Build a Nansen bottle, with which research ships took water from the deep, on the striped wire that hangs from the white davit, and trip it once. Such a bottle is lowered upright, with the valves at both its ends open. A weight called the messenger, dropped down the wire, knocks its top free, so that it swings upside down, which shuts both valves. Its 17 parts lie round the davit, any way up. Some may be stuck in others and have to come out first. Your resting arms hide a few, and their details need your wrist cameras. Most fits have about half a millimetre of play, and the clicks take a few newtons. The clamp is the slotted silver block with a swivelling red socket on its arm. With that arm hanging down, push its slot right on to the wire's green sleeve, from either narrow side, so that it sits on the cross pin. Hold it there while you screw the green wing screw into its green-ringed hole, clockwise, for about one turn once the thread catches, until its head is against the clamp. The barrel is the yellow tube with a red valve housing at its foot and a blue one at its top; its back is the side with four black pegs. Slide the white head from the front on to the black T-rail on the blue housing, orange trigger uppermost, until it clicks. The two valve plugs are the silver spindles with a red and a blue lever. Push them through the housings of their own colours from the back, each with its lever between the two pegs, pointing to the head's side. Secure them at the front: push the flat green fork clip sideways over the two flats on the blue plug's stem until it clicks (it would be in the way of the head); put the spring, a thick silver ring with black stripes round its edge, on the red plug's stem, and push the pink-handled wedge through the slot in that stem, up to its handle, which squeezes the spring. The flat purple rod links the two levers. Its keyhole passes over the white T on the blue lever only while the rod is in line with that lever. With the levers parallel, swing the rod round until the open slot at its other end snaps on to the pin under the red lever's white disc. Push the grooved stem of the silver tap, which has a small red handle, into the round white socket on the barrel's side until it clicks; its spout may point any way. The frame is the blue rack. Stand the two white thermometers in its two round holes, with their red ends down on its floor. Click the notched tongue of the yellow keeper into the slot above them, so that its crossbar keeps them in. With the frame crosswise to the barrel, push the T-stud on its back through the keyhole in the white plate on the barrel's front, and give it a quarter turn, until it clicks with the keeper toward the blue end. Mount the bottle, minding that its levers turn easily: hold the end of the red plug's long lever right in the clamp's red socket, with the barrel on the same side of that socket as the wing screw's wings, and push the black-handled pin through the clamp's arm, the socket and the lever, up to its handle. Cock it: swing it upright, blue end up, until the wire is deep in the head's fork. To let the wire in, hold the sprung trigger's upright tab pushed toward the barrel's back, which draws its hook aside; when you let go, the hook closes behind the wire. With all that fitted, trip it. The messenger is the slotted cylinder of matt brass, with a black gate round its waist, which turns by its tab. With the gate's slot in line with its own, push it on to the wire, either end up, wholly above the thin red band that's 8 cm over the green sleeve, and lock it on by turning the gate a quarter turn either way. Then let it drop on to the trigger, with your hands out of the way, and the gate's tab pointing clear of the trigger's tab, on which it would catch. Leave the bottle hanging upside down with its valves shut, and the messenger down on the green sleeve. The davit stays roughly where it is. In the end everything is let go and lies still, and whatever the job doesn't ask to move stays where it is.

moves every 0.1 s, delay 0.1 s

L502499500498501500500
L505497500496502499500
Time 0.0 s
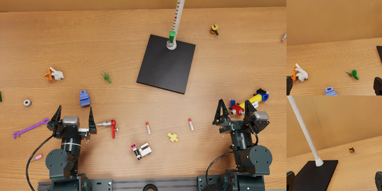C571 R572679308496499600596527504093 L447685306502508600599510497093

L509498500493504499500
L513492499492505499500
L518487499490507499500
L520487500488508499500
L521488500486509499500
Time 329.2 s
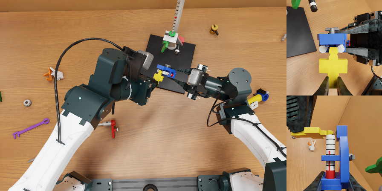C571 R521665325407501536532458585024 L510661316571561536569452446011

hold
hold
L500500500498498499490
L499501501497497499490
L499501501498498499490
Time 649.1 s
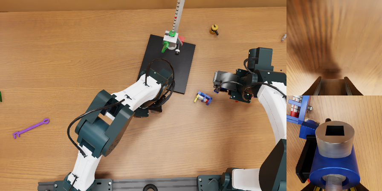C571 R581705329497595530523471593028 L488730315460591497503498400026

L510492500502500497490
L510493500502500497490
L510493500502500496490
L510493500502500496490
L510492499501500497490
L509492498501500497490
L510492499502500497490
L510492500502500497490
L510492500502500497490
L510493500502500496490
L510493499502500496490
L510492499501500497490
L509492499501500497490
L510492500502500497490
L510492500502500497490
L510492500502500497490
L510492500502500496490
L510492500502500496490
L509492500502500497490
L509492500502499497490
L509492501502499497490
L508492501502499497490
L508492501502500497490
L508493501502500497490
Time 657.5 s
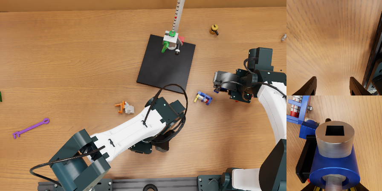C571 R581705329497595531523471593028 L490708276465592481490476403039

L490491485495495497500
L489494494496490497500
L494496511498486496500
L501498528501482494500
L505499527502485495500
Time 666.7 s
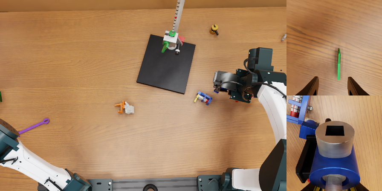C571 R581705329497595531523471593028 L356721328491596526595501530034

L510522501497501499500
L510521501497501499500
L512522500496502498500
L511521500496502497500
L511520499496501497500
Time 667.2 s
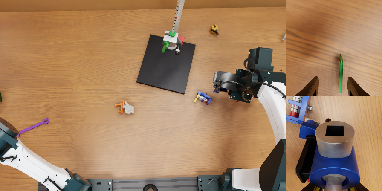C571 R581705329497595531523471593028 L355725329490596526595501531034

L510517500497501498500
L509514502
L510513501
L512513500497502498500
L513512499497502498500
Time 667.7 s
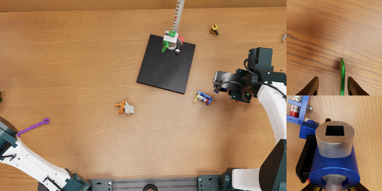C571 R581705329497595531523471593028 L355728329490596526595501531034

L512511499497502498500
L512510499497502498500
L513510499497502498500
L512510499497502498500
L513510499497502498500
L513510499497502498500
L513509499497502498500
L513509499497502498500
L512510499497502498500
L512510499497502498500
L512509499497502498500
L512509499497502498500
L512509499497502498500
L512509499497502498500
L512509499497502498500
L511509499497502498500
L507506499
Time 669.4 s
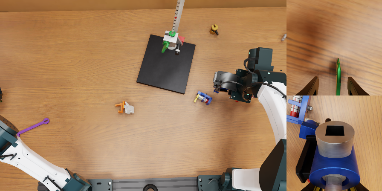C571 R581705329497595531523471593028 L357730330492596525596500530034

L503503498
L502502497
L502501497
L502502497
L502501497
L502501497
L501502495
L500502492499499500500
L499501493
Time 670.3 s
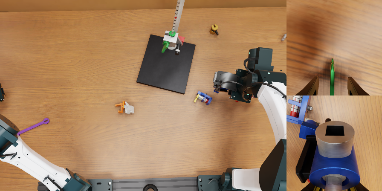C571 R581705329497595531523471593028 L358731329493597524596499529034

L498498495
L498498496
L499498496
L499498496
L499498496
L498498496
L499498496
L499498496500500501466
L498498496500500501466
L500498496500500500489
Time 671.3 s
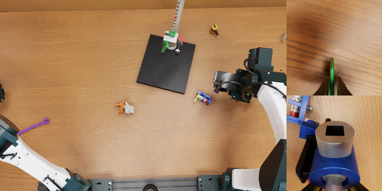C571 R581705329497595531523471593028 L358731329493597524596500529004

L500498496
L500498496
L500498496
L500498496
L500498496
L500498496
L500498496
L500498496
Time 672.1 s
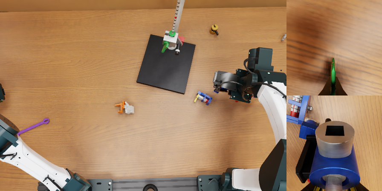C571 R581705329497595531523471593028 L358731329492597525596500529004

L499498497
L499498498
L498498498
L498498498
L498498498
L498498498
L498498498
L499498498
L499498498
L499498498
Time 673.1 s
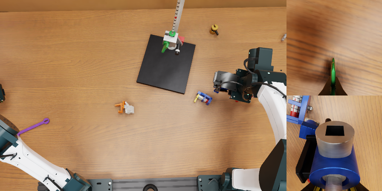C571 R581705329497595531523471593028 L358731329493597525596499529004

L499498498
L498498498
L498498498
L498498499
L498498499
L498498499
L498498499
L498498499
L498498499
L498498499
L496491501
L494485503501499502497
L495480506501500503497
L497475511502501504497
L503469517502501504497
L507463523503502505497
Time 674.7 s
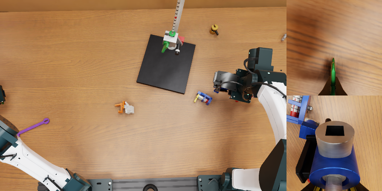C571 R581705329497595531523471593028 L361731326497598521595496530004

L518465527503503505497
L529470531502504504497
L528477526502503503497
L530482523501503502497
L533485522501502502497
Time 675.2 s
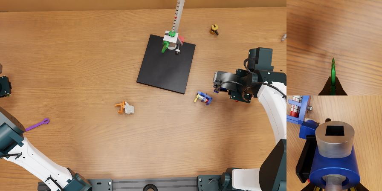C571 R581705329497595531523471593028 L371724333498598521597497524004

L536483525501503502497
L541481528502503503497
L541480527502503503497
L541481524502503503497
L527484518502501503497
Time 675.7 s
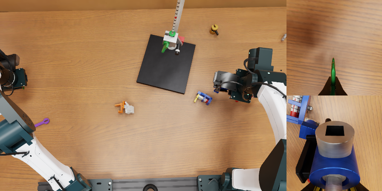C571 R581705329497595531523471593028 L387721341500598520598497517004

L528485516502501502497
L533485516502502502497
L540484517502503502497
L533484516502502502497
L533484514502502503497
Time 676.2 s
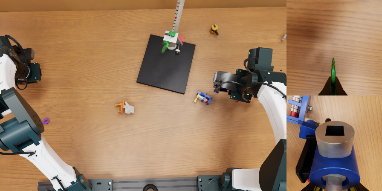C571 R581705329497595531523471593028 L400719345501598520599497512004

L535484512502502502497
L541484512502503502497
L533485512503502502497
L534485510502502502497
L536486508502502502497
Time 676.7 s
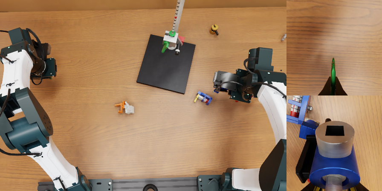C571 R581705329497595531523471593028 L413717348502598519600497507004

L542485508502502502497
L534486508503502502497
L534486505503502502497
L536486503502502502497
L542485503503503502497
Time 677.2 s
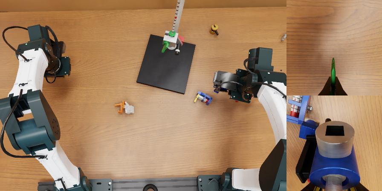C571 R581705329497595531523471593028 L427715348502598518600497502004

L534486505503502502497
L534487502503502502497
L536487499503502502497
L542486497503503502497
L534486501503502502497
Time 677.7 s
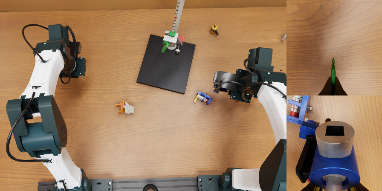C571 R581705329497595531523471593028 L442713346503598518600498495004

L533487499503502502497
L535488495503502502497
L542487491503503502497
L533487496503502501497
L532488494503501501497
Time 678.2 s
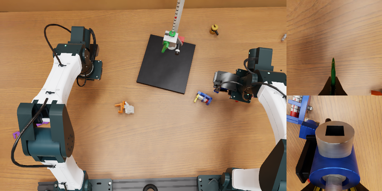C571 R581705329497595531523471593028 L457710343504598518599498488004

L534489490503502501497
L540488486503503501497
L532488491504502501497
L530488490504502501497
L532489486503502501497
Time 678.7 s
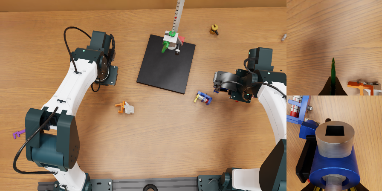C571 R581705329497595531523471593028 L468709337504598518599499484004

L539489482503503501497
L530490488503502501497
L528490486503502501497
L529491482504502501497
L535490476504504501497
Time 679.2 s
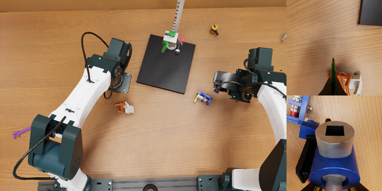C571 R581705329497595531523471593028 L480708329505598517597499477004

L528490483504502500497
L525490483504502500497
L526491479504502501497
L532491473504504501497
L525491481504502500497
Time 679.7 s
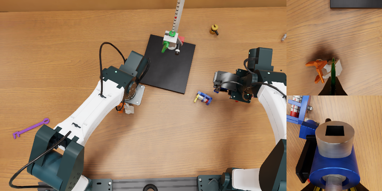C571 R581705329497595531523471593028 L492706319506598518595500469004

L523494481504502499497
L526496478505502499497
L528496477505503499497
L527506482505503499497
L523518486504502500497
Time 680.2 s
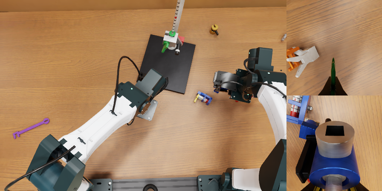C571 R581705329497595531523471593028 L501707309508598519593500463004

L517520488
L514526493
L511531499502500501497
L508530500
L505526501
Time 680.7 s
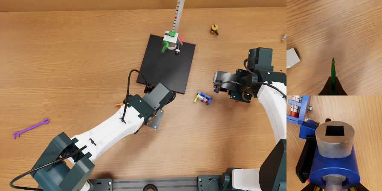C571 R581705329497595531523471593028 L505718305508598520592500461004

L505521504
L504519504
L502517504
L503515504
L503510504
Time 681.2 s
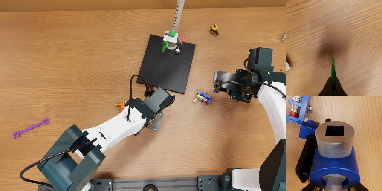C571 R581705329497595531523471593028 L505724306509598520592500461004

L503510504
L504510504
L504512503
L503510502
L503508502
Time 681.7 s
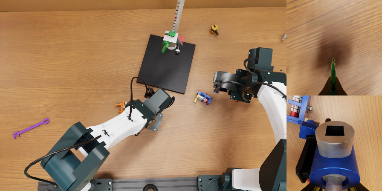C571 R581705329497595531523471593028 L505728305508598520592500461004

L504507503502499501497
L504506503
L504505503
L504503503
L504503504
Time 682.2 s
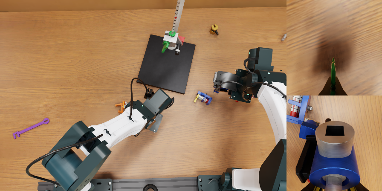C571 R581705329497595531523471593028 L505728305508598520592500461004

L504503504
L504503504
L505503504
L505503504
L504502503
L504500504
L504500503
L505500503
L505500503
L504500503
L504500503
L504500503
L505500503
L505500503
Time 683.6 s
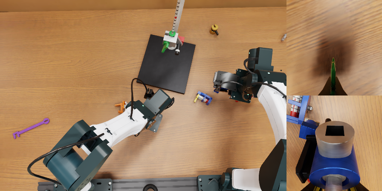C571 R581705329497595531523471593028 L505729306507598520593501462004

L504500502
L504500502
L504500502
L504500502
L504500502
L504500502
L504499501
L504499501
L504498502
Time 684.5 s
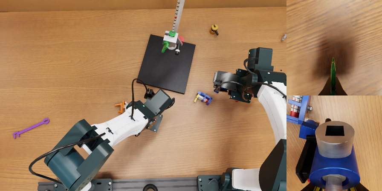C571 R581705329497595531523471593028 L505730306507598521593502462004

L503498502
L503498502
L503497502
L503498502
L503498502
L503497502
L503498502
L503498502
L503497502
L503498502
L503498502
L503498502
L503498502
L503498502
L503499502
L503501502
L502503502
L502503501
L501503500
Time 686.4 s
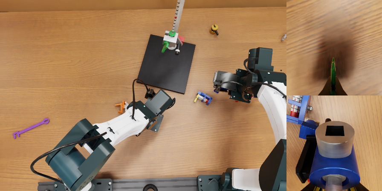C571 R581705329497595531523471593028 L506731307507597522593501462004

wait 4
L499501499
L499502499
L499502500
L499502499
L498502499
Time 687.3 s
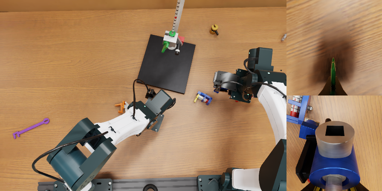C571 R581705329497595531523471593028 L506731307507597522593501462004

L498501499
L498501499
L498501499
L498501499
L498501499
L498501499
L498501499
L498501499
L498501499
L498501499
L498501499
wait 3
L500501500
L500502500
L500502500
L500502499
L500502499
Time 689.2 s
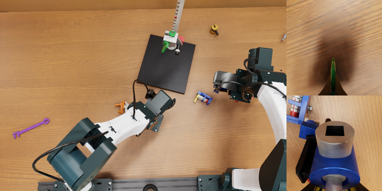C571 R581705329497595531523471593028 L506732307508597522593501462004

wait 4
L499502499
hold
L499502499
L499502499
L499502499
L502497503501499500497
L504492508502498499497
L504493508501498499524
L503494507501498499524
L505489506502499498515
L507485504502500497500
L508483501502501497500
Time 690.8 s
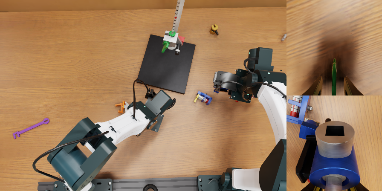C571 R581705329497595531523471593028 L506732307507597522593502463026

L508481499502501497500
L507477499502501497500
L507473498502501497500
L509470498502500495500
L512468499501500492500
R495493500503498502490 L512465504501496489500
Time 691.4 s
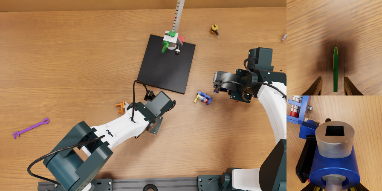C571 R581705329497595531523471593028 L504728304505598520592503461026

R489486500506497504490 L513464508500493487500
R483479498509495506490 L517461510499490483500
R478476495510493508490 L520458511498488479500
R471473491511491510490 L522455511497486476500
R466470487513489513490 L524452510496486474500
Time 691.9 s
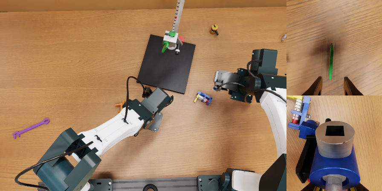C571 R577697328491591540522462590028 L507720305516597518595489471026

R462466483515487515490 L524449510495485473500
R460464481516486516490 L524447509494486472500
R459465478516485516490 L523444509494486471524
R458466476515484516490 L522441508493487471524
R458467474515483515490 L521438507493488470511
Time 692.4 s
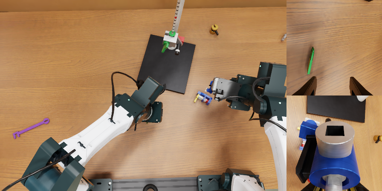C571 R566682320471577557518446582028 L512708307539591516592462491049

R458468473516482515490 L521435507493489469500
R460473474515481515490 L518437504493490470500
R461476477515480515490 L516438503492491470500
R461480482515479515490 L512445499490492471500
R461483484515479514490 L509451495488493471500
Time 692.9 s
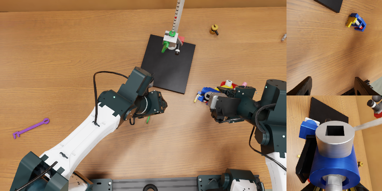C571 R554670312450556566514430570028 L516694309562577516576436509049

R462487486514478514490 L508451493488495471500
R463490487513478513490 L505453490487496471500
R464492485512477512490 L503451489487498471500
R465493483512477512490 L501449487486500471500
R467493479512477511490 L501450485487502473500
